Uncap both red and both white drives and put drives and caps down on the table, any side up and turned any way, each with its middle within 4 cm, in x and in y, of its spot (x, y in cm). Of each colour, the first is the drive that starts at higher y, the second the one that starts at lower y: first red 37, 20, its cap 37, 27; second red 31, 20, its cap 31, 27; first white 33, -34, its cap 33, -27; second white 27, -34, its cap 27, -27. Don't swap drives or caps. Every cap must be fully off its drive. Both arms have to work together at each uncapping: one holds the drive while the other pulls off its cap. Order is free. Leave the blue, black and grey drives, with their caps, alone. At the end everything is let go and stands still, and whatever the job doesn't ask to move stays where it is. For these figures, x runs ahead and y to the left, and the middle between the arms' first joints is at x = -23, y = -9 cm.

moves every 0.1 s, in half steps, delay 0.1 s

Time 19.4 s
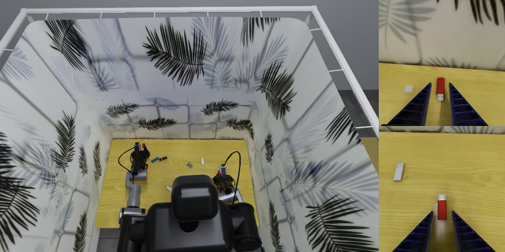C560 R548850367495568573600501507034e567791255 L412845418494539592600500506033e423792292

Re528494506 L498496498
hold
hold
hold
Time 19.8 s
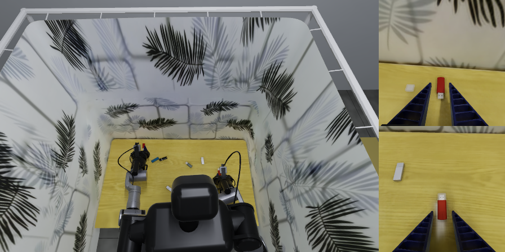C560 R548850367495568573600501507034e570790256 L412844417494539592600500506033e423792291

R499512506
R497524512
R497522508
R498518502
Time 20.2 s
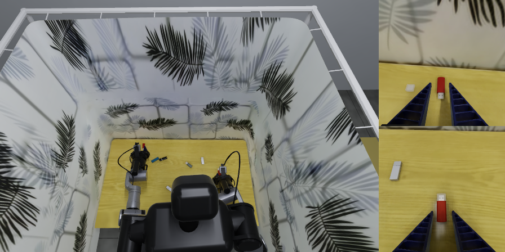C560 R548853368495568573600500507034e570791257 L412844417494539592600500506033e423792291

R498512500e517496507
R498508500e521496508
R498504502
hold
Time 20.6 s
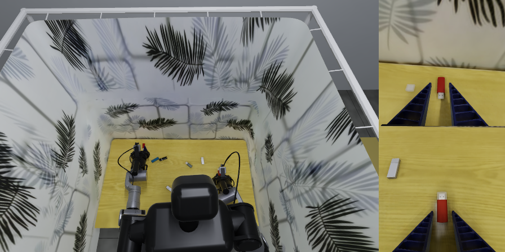C560 R548856369495568573600501506034e571791258 L412844417494539592600500506033e423792291

R500500500502500500466
R500500500502500500466
R500504498500500500480e514496505
R500504498500500500483e515496507
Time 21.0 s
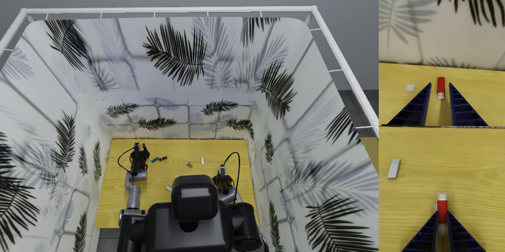C560 R548856369495568574600501506017e572790258 L412844417494539592600500506033e422793290

R500488498500498498483 L507496491502506504500
R500472498500500498483 L514490481505512508500
R469450505509488493490 L525484464512526519500
R441436513517474487490 L534478453518540528500
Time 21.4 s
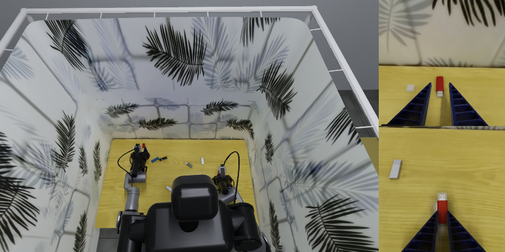C560 R547852368495568574600498508017e573790259 L414842414499535594600504500033e418792287

R408442514526462482490 L541480443521552536500e401462462
R394450517530456476490 L547478442525558540500
R384462514532452475490 L549482442525562540500
R386466515534450475490 L543484443525560540500
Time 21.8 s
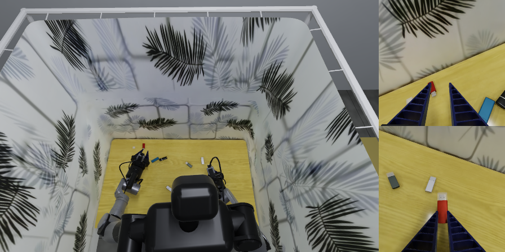C560 R526840372481552583589475537017e573790260 L424835402532520593585537462033e400783281

R391474513532450475490 L541484447525560542500
R395474513532448473490 L542484449525560540500
R395478513533448471490 L542482451527560540500
R393478513535448471490 L544482454527560540500
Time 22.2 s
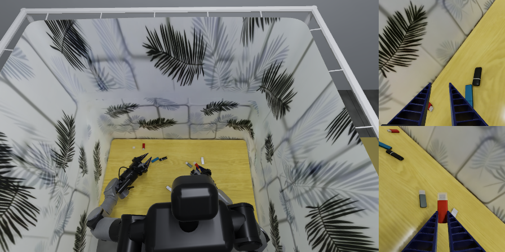C560 R503835375459539582563447557017e573792269 L433831391565518574547568443033e391774286

R391478513534448473490 L550480456525556540500
R393480511532448473490 L554480456525554538500
R393482513530452472490 L559484465520546530500
R393482513528454474490 L556492477516536523500
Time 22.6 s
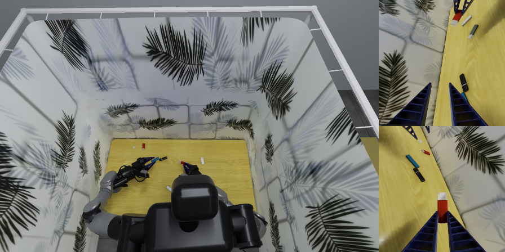C560 R483831378440531573532425558017e574792283 L442828383581526552508583445033e387768292

R407484510522464482490 L545496488509520511500
R425488510517474485490 L535498495502506502500
R446494503511482491490 L518502498
R466494503506488495490 L508502497
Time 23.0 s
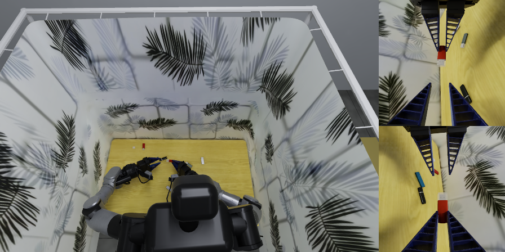C560 R465828380428530563508414551017e570790300 L450827381585530543495587450033e387766295

R486502501 L500504498
R496500498e498502498
hold
hold
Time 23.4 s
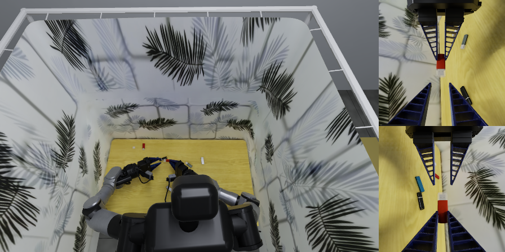C560 R462828381427531561504413549017e568789303 L451827381585530543495587450033e387766295

hold
hold
hold
L510500501
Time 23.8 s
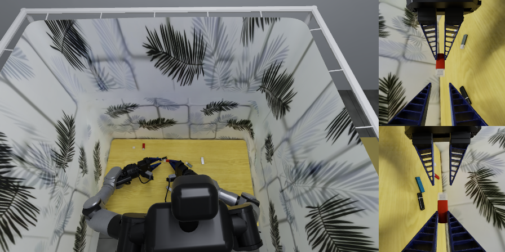C560 R462828380426530560505413550017e568789302 L451827381585530543495586450033e387767295

L520502500
L528502500
L530502501500500498500
L524500500500500498495
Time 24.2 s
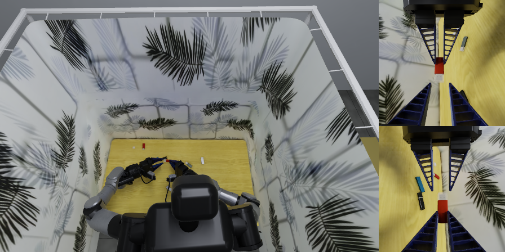C560 R462828380426530560505413550017e568789302 L455828381585530543495586450033e388767295

L516498499502500498495
L506500501502500498468
L502500500500500500470
L498500502500500502483
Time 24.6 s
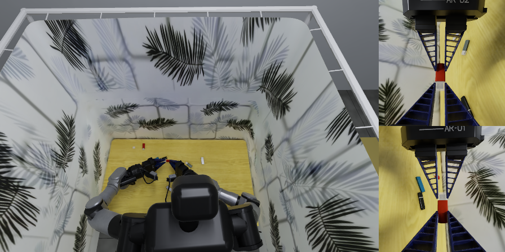C560 R462828380426531560505413550017e568789302 L458828381585529543496587450017e389769295

L498500502500500500483
L492500501500500500483
L488500501
L478500502
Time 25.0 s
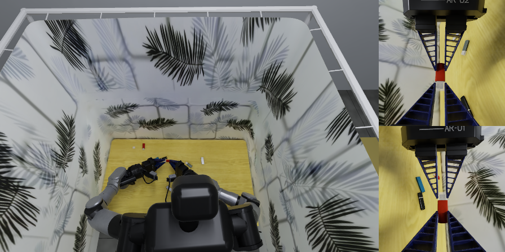C560 R462828380426530560505413550017e568789302 L457827381586529543496587450017e389768295

L468500503
R502502504 L461502505
R505504506 L455504506
R509508507 L463506509500496504490
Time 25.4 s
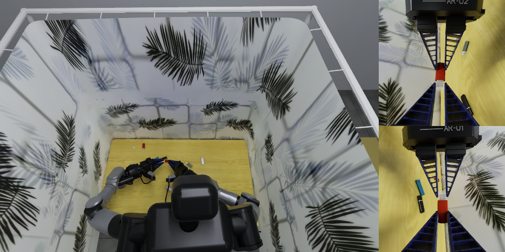C560 R461827379425529559505413550017e568789303 L455826380587527541496587450017e389768295

R513510507 L471508510499494506490
R513510509 L475510510499494506490
R513508507 L477508508500496504490
R504504500
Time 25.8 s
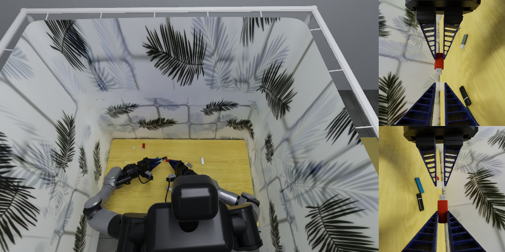C560 R462827381426530560505413549017e568789303 L450828381585529543495586450017e388767295

hold
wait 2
L486498503496492496490
L469500505493486491490
L441508511483470483490
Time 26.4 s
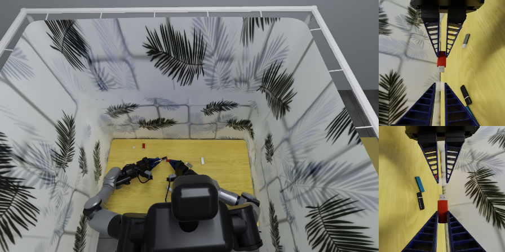C560 R462828381426530560505413550018e568789303 L448827382584527546501586448017e388768293

L422512520476456476490
L414522523470446469490
L416520525469440465490
L422522526469438465490
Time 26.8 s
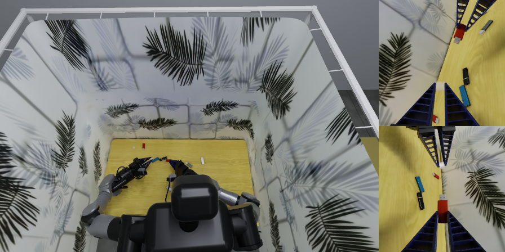C560 R462828381426530560505413550018e568789303 L433829387570523568535572440017e387770286

L428522526469440465490
L430524524469440463490
L430526526469438463490
L432532526467438463490
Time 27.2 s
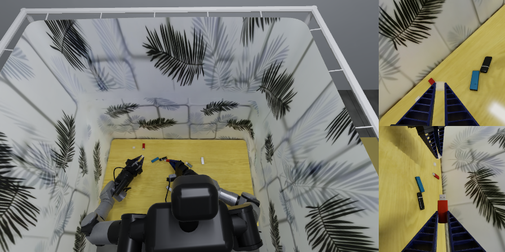C560 R462828381426530560505413550018e568789303 L416834393539527588576544452017e388774278

L433532529469438463490
L433542529471440463490
L433550529471442465490
L448556522476454474490
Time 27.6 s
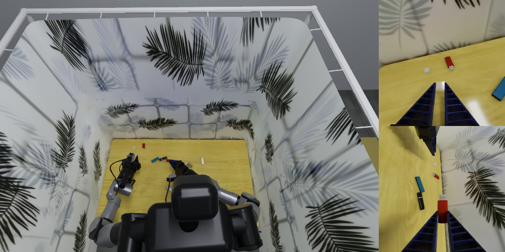C560 R462828380426530560505413550018e568789303 L402843399507542590598512486017e396781277

L466556517484464479490
L482552504491480487490
L494536501498494496490
L496522498
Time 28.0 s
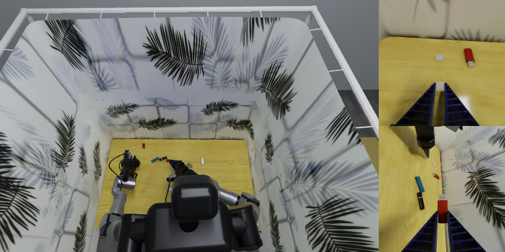C560 R462828380426530560505413550018e568789303 L396853402495551586600499507017e404787282

L502512498
L500504500500500500518
L502502500498500500518
L500502500498500500514
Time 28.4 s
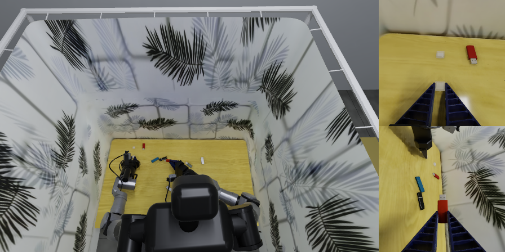C560 R462828380426530560505413550018e568789303 L396855402494552585600499507031e405787283

hold
hold
hold
hold
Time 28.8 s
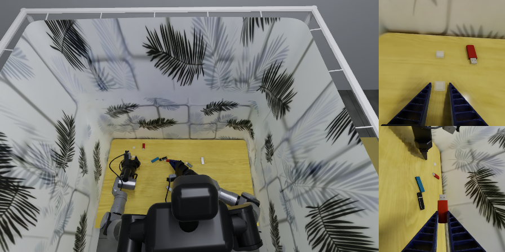C560 R462828380426530560505413550018e568789303 L396855402495552586600499507033e404786283

hold
L500484500502502502500
L500466500
L521444490511522513500
L542430481522542524500
L561444467527554532500
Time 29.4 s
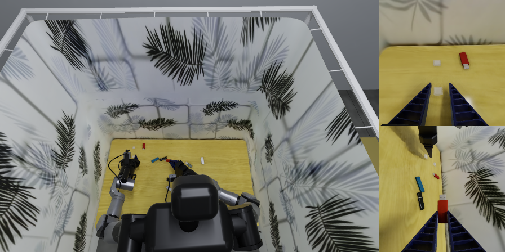C560 R462828380426530560505413550018e568789303 L400844401504544590599509491033e398783279

L573454464529560537500
L575466462529564537500
L573470464531564537500
L569476466531564539500
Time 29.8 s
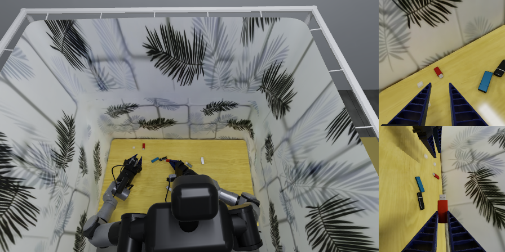C560 R462828380426530560505413550018e568789303 L413836394532529590583537459033e389776276

L569476468531564539500
L569478470531564539500
L573480470531564537500
L577480470531562537500
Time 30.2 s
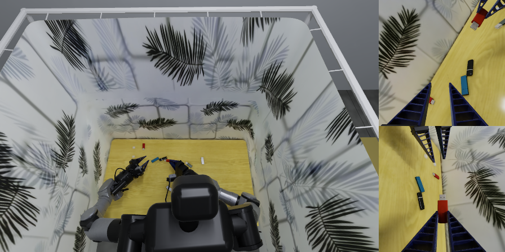C560 R462828380426530560505413550018e568789303 L429830387565523572542568440033e386770284

L581482473531558535500
L578486478526548528500
L573492486520540522500
L557494493511522511500
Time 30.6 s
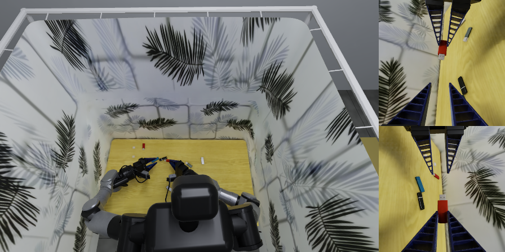C560 R462828380426530560505413550018e568789303 L445828382583529548501585447033e387767293

L540498499504506502500
L520502496
L508502497
hold
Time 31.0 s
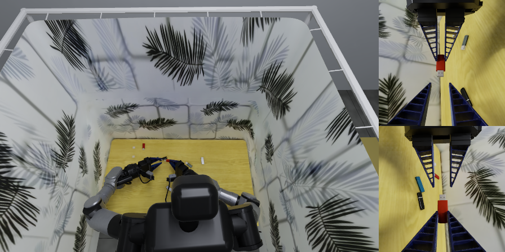C560 R462828380426530560505413550018e568789303 L452827381585529543495587450033e388767295

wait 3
L508502499
L516502497
L532500497
L541502495
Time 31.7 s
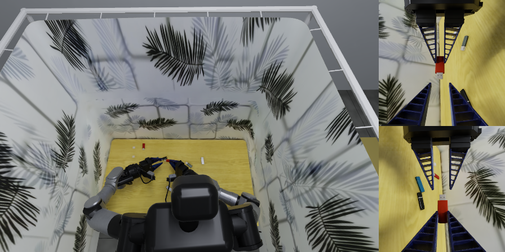C560 R462828380426530560505413550018e568789303 L455828381585530544495587451033e388767295

L539500495
L530500497
L520500498498500500495
L514500499498500500495
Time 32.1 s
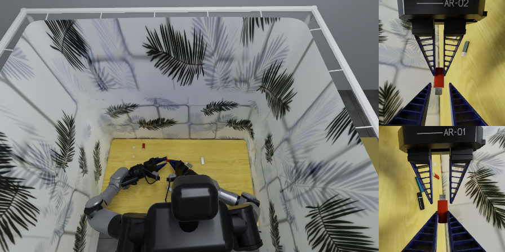C560 R462828380426530560505413550018e568789303 L461828380585530543495586450032e389768295

L506498501500500500468
L502496500500500500470
L502498500500500500483
L502498500500500500483
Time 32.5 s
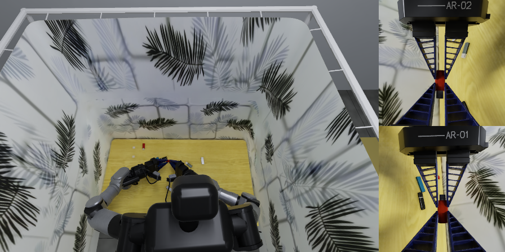C560 R462828380426531560505414550018e568789302 L462828381585530544495586450017e389768295

R500498500502500500518 L502500498500500500483
R500498500500500500518 L500500498
R514500499498502502514 L482498498
R530500499 L466498501
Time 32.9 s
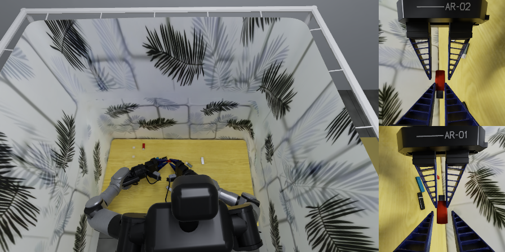C560 R463828380426530560505413550033e569789302 L462828380585530543495586450017e388768294

R541514469482510504500 L437502515489478487490
R539520441463518509500 L422506522480458476490
R519526413449524516500 L416516525472444470490
R506528406442530517500 L421516530469438463490
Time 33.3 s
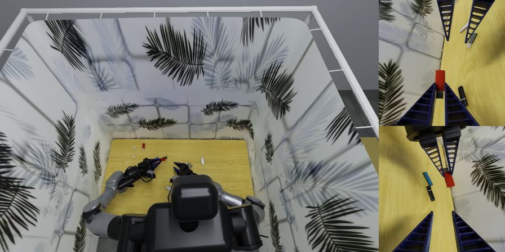C560 R470831373431538561515425564034e574789297 L448828384578525557516580442017e387769289

R492532403438532519500 L429520530467436461490
R488532409438532521500 L435522531467436463490
R489536415438530519500 L439524531467436463490
R489542419440530517500 L439524531469436463490
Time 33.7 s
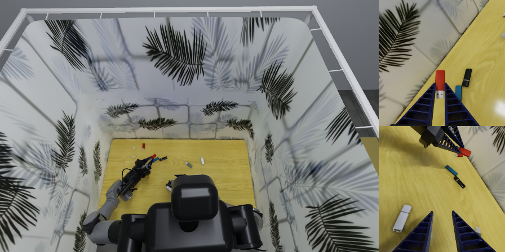C560 R469838353438556555541463584034e570793286 L433833390551525583563554445017e390776278

R489546435453526514500e468512453 L441528531469436461490
R490548447463520511500 L441532531469436461490
R499544470475514506500 L441540533469436463490
R501536486484508505500 L443548533471438463490
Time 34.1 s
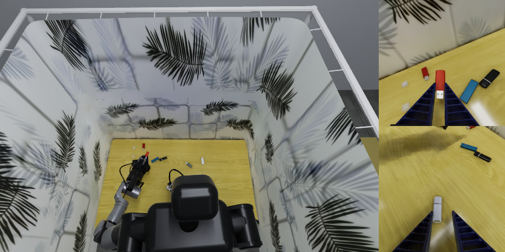C560 R467847341441566545557495582034e565795279 L421841397517537591594522474017e402786273

R502520496492504501500 L458554525476448470490
R502506500 L473556516480458476490
Re507498515 L485548507489478487490
Re511498517 L494534503498494496490
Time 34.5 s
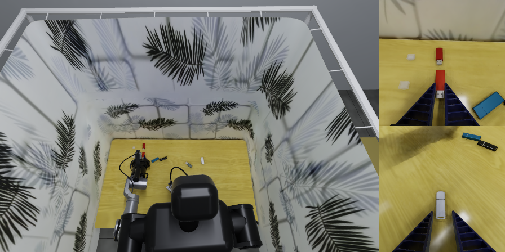C560 R467850340441568543559500581034e564795278 L414852401495551586600500505017e419794278

L494522498
L500510500
L500506498498500502518
L498506498498500502518e488496501
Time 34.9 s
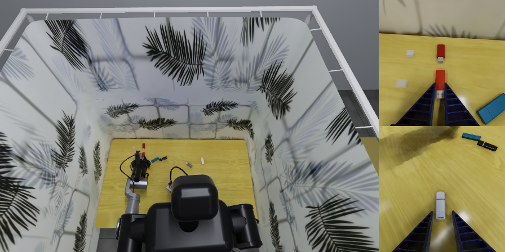C560 R467850340441568543559500581034e565795280 L414855402494551586600500507018e420794280

L498490498498500500514e482496497
Re509498517 L500474500
Re511496517 L501456494
L497446484
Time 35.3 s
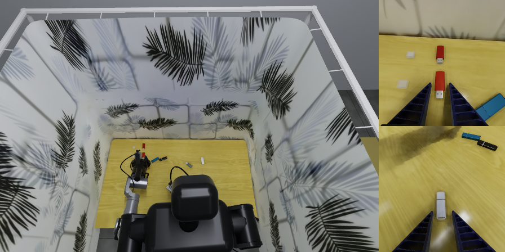C560 R467850340441568543559500581034e565795281 L414851401495552585600500506033e418794278

L497456484
L499472488
L499490492
L498496498
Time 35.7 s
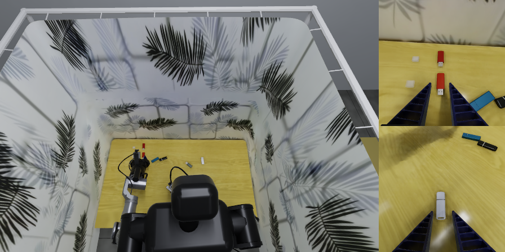C560 R467850340441568543559500581034e566795282 L414845399495552585600500506033e416794275

hold
hold
hold
R490512503
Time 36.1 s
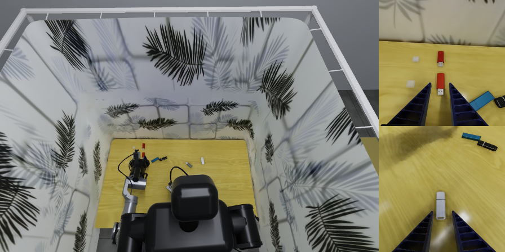C560 R467850340441568543559500581034e565795282 L414844398494552586600500507033e416794274

R479524506
R484522503
R496518500
R498512500
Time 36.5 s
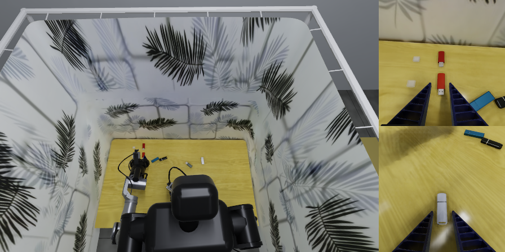C560 R465855341441568544559499581034e563795283 L414844398494552585600500507033e416793274

R498510498
R496504498e505498514 L506494495504506504500
R496502498e507498517 L513490489507514509500
R500500502500500500465 L524482482515530517500e452480470
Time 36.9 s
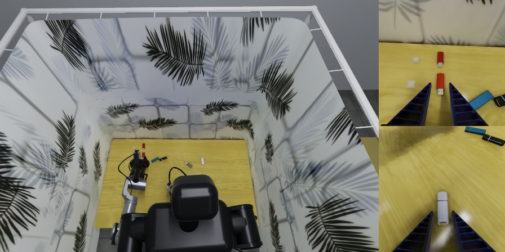C560 R465856341441568543559500580034e563795284 L415843398496550587600502504033e414793273

R500502500500500500465 L532474477520542524500
R500502500500500500480 L539474471526554530500
R500502500500500500483 L545472472529560535500
R500486498500500500483 L539480469529560537500
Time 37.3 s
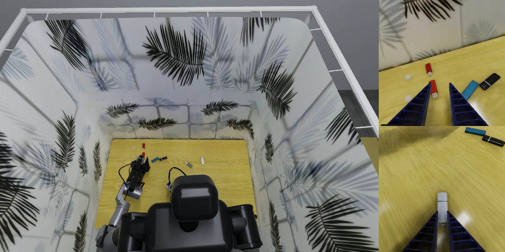C560 R465856341441568544559500580017e564795285 L422837393518535592594523473033e401785269

R500472498500500500483 L541480471531562537500
R496444520520490496490e514494525 L538480477531562539500
R496428542539480491490e517490538 L538480479531562539500
R491430561551472486490 L538480479531562537500
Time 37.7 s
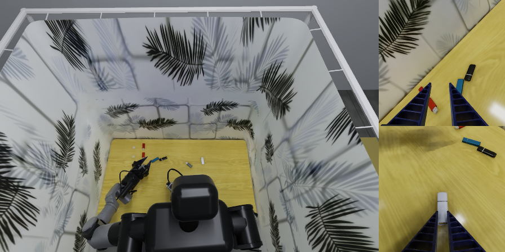C560 R465849344441566547555490583017e566794288 L431832387551524582563555445033e389775275

R492440574560468483490 L540480479531560537500
R491448580564466483490 L544482482529558535500
R495458580564466481490 L547482486529558535500
R495466580560468481490 L547486492526548528500
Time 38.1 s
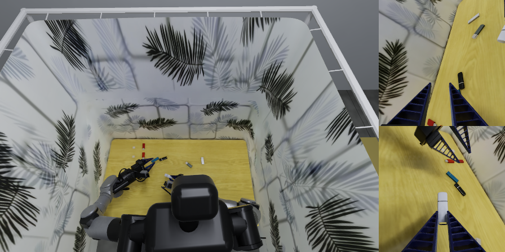C560 R464836359436549559532447579017e569791297 L440828382577525558518579442033e386769286

R495468582558470483490 L545490496520538522500
R496474574547476486490 L538496497511520511500
R500480566537482489490 L532498503504506502500
R500484548523488494490 L520500500
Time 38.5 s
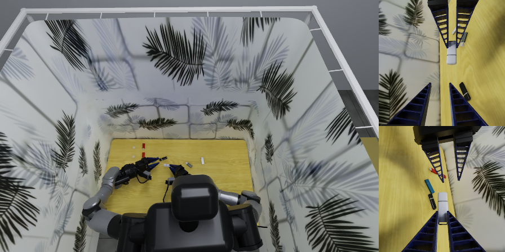C560 R462829376427532561508416554017e570787305 L449827381585530543495586450033e387767294

R501492532512494495490 L508498501
R499494514506498499490e496502500
R498498504
R496500498
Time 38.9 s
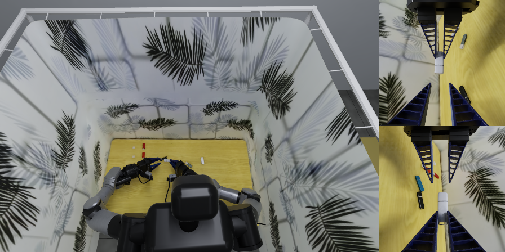C560 R463828381427530561505413549017e570787307 L450827381585530543495586450033e388767294

hold
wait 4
L512500501
L522500500
L532500499
